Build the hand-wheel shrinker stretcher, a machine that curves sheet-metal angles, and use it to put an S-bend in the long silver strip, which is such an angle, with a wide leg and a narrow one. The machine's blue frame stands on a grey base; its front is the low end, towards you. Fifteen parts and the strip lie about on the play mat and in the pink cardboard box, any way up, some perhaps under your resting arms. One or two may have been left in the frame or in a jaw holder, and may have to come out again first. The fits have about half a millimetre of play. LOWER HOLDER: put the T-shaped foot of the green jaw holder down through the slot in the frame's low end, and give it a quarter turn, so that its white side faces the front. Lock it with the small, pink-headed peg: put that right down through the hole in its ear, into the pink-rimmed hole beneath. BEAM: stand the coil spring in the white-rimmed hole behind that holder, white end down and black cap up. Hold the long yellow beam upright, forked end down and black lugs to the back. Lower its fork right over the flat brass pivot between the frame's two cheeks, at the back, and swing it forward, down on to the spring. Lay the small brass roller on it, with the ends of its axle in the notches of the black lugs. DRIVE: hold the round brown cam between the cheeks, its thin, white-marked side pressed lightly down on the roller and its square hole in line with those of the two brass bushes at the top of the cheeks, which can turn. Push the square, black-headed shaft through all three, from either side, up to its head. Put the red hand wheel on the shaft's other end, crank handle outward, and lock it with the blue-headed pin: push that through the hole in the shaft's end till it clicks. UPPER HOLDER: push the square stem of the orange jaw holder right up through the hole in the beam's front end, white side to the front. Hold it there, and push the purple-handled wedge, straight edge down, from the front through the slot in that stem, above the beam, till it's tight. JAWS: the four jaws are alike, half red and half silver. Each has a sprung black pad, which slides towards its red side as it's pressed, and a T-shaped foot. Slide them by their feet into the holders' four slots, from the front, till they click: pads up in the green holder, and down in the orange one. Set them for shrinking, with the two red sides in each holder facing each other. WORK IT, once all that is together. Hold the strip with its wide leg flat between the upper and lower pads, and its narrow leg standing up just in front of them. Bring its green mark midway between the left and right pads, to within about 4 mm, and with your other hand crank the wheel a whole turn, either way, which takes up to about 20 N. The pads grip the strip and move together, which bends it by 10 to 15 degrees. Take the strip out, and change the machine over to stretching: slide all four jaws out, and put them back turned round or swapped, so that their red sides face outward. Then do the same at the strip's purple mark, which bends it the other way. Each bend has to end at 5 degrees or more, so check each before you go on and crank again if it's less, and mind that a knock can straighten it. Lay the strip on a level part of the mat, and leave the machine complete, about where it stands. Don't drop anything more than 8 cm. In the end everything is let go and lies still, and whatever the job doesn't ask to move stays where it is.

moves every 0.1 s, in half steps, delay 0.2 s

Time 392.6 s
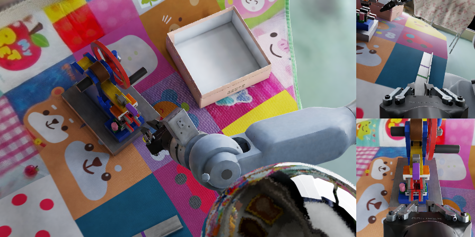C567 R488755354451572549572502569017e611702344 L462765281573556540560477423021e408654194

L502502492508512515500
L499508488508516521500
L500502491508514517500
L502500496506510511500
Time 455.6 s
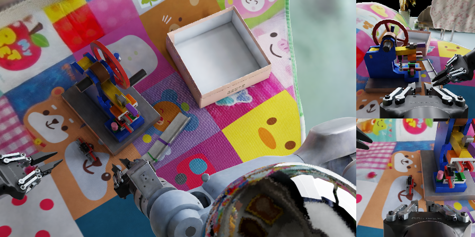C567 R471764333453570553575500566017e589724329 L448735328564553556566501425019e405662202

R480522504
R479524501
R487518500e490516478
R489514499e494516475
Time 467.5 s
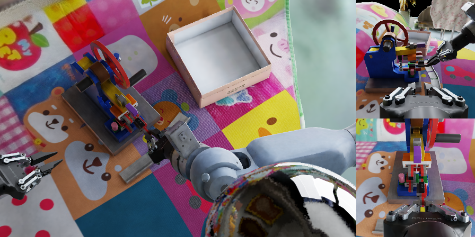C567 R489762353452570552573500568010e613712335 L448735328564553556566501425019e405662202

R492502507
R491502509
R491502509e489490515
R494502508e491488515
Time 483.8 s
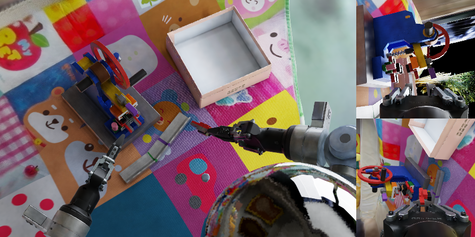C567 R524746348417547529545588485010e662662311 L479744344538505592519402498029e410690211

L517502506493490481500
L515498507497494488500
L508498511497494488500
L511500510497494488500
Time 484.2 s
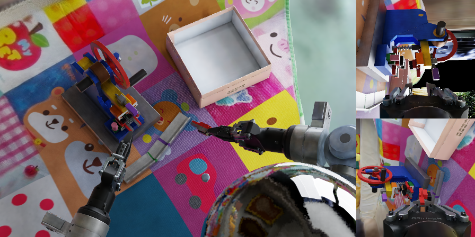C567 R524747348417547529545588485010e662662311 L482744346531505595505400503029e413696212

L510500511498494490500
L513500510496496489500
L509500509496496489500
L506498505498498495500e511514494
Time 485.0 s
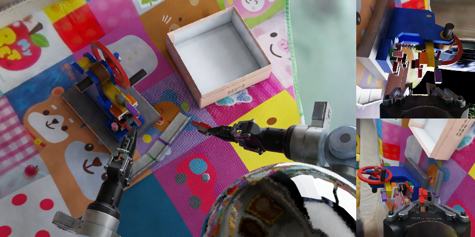C567 R524747348417547529545588485010e662661311 L484745349527505596495400507029e415701212

L504498500
L504498500
L504498500
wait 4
L496500518
L493500534502500501500
L489500528
L491502524
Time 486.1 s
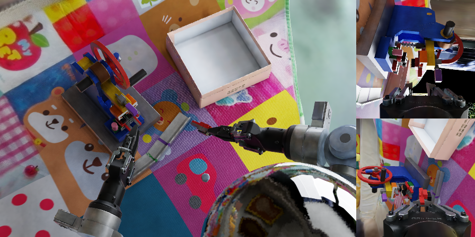C567 R524747348417547529545588485010e662661311 L485745351528504596494400506029e416702213

L494504526
L495502531
L495502520
L497502516
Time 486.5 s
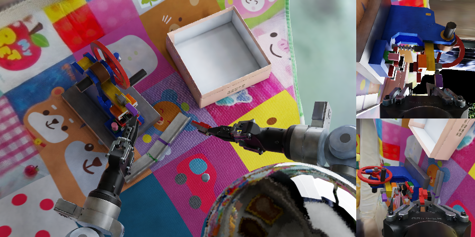C567 R524747348417547529545588485010e662661311 L484745356528504596495400506029e416704216

L498504514
L498502514
L499502513
L499502513e507512503
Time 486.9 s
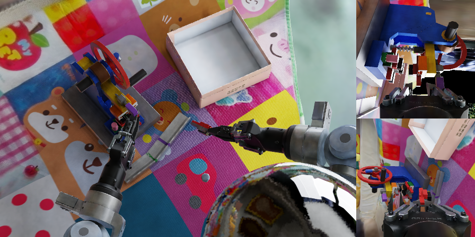C567 R524747348417547529545588485010e662661311 L485745359527504596495400506029e417706218

L497504512e508512502
L496504509
L497504505
L498502504
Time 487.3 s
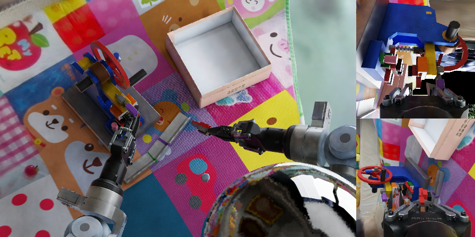C567 R524747348417547529545588485010e662661311 L485745361527504596494400506029e418707219

hold
L497502501502500501471
L497502501502500501471
L497502501500500500481
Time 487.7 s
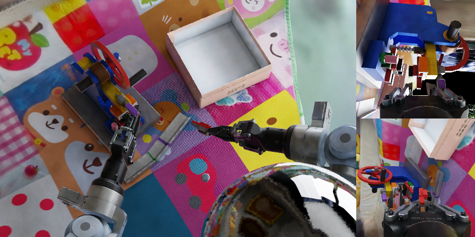C567 R524747348417547529545588485010e662661311 L485745361527504596495400506019e418708219

L497502501500500500491
L497502501500500500491
L497502501500500500491
hold
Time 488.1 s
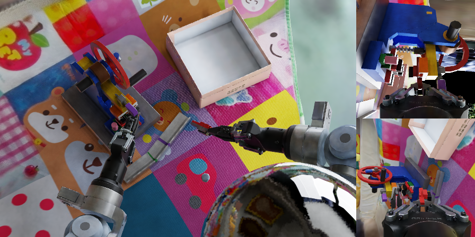C567 R524747348417547529545588485010e662661311 L485745361527504596495400505010e419708219

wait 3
L501500498
L505500494
L510500489
L516498485
L523498480
L528496473
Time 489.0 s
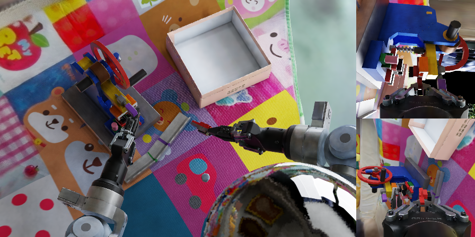C567 R524747348417547529545588485010e662661311 L485745360526504596495400505010e419708219

L528496473
L525496474
L524496478
L513496486
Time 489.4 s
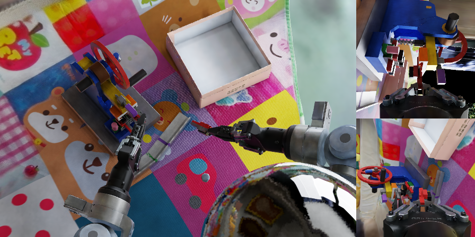C567 R524747348417547529545588485010e662661311 L490745356527504596495400505010e419708217

L510496489
L510496489
L512496488
L512494488
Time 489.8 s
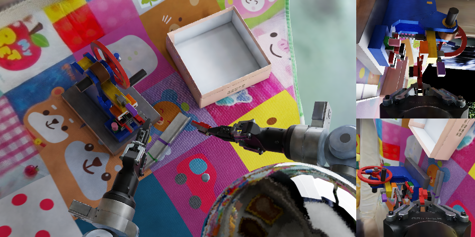C567 R524747348417547529545588485010e662661311 L492745354527504596495400505010e419708216

L512494488e506504487
L510496489e506504487
L504496495
L504494500
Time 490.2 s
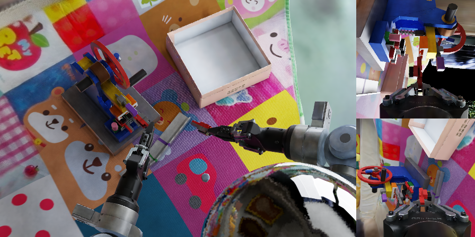C567 R524747348417547529545588485010e662661311 L494745352527504596495400506010e420708215

L504494500
L503494499
L503494499
L503494499
L503494499
L503494499
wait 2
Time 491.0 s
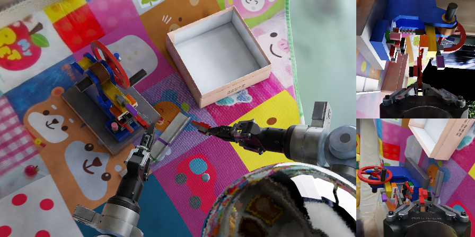C567 R524747348417547529545588485010e662661311 L494744352527504596495400505010e420709214

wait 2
L514492498
L529482496
L513488491
L491500487499500497491
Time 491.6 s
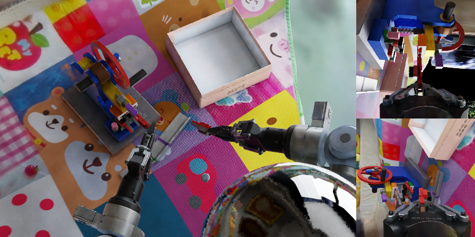C567 R524747348417547529545588485010e662661311 L496742351527504596495400505010e420708214

L475512488
L480508491
L481508493
L483508494
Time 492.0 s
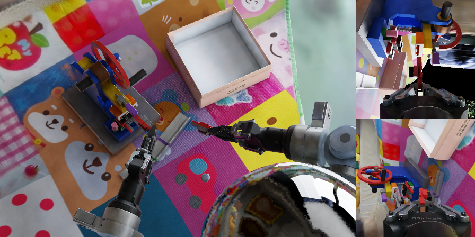C567 R524747348417547529545588485010e662661311 L495742349527503596495400505010e420707213

L485508495
L486508496
L486508496
L486508496
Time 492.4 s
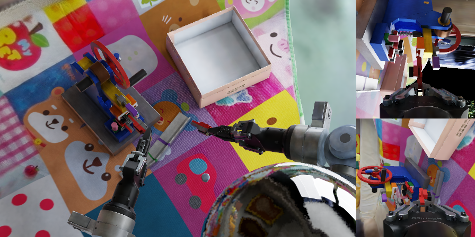C567 R524747348417547529545588485010e662661311 L492743348527503596495400505010e419705211

L490506498
L494504499
L498504499
L498504499
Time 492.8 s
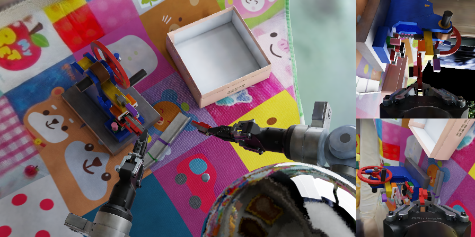C567 R524747348417547529545588485010e662661311 L490744348527504596495400505010e418704211

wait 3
L497502501498502499491
L497500501
L495500502
L496498505
L492498507
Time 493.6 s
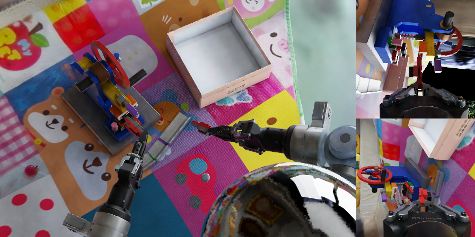C567 R524747348417547529545588485010e662661311 L490744347528504596494400506010e418704211

L489500510
L489500510
L491500509
L495498506
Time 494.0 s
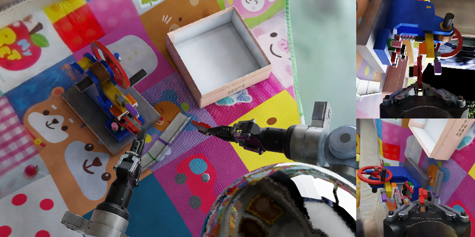C567 R524747348417547529545588485010e662661311 L489744349528504596494400506010e418704211

L496500503
hold
hold
L491500509
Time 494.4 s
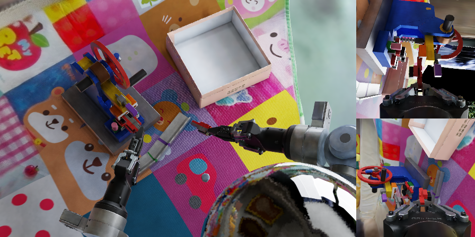C567 R524747348417547529545588485010e662661311 L488744349528504596494400506010e417704211

L487500514
L486498516
L493498510
L494498508
L493498510
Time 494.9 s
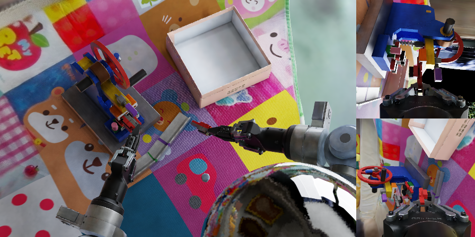C567 R524747348417547529545588485010e662661311 L486744351528505596494400506010e417704212

L490498513
L490498513
L493498510
L497496507
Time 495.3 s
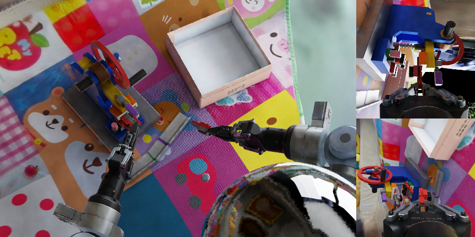C567 R524747348417547529545588485010e662661311 L484745353528505596494400507010e417704213

L497496505
L497496505
L498496504
L498496504
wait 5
L494500508
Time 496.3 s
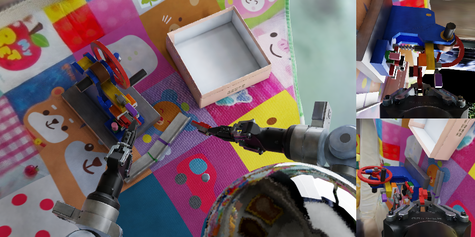C567 R524747348417547529545588485010e662661311 L484744353528505596494400507010e417704213

L488502512
L489500510
L492500507
L494502508
L491502509
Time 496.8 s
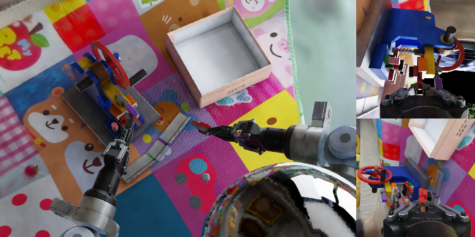C567 R524747348417547529545588485010e662661311 L482745355528505596494400506010e417704214

L491502509
L492502507
L494502504
L495500502
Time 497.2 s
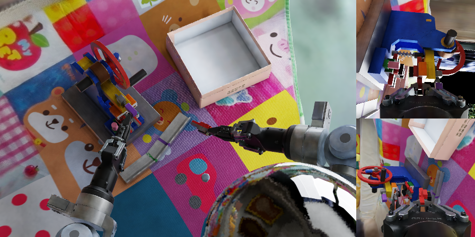C567 R524747348417547529545588485010e662661311 L481745357528504596494400506010e417704215

L495500502
L496500500
L496500500
L496500500
L495502502
L495502502
L496500500
L496500500
hold
L496500500
L496500500
L497500501
hold
L500500500
L500500500500500500514
L500500500500500500508
L500500500500500500505
